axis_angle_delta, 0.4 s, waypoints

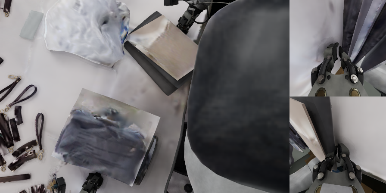R 205 -454 14, 31 53 -79, -41 -68 -61, 0. L 364 217 21, -11 -74 -67, -9 -66 75, 0. Camera 217 62 944, 6 -21 -98, -96 -27 0

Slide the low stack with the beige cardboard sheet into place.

right position: 0.5 1.1 0.1; rotation: -0.32 -0.92 -0.21 0.3
left position: 0.0 0.0 0.0
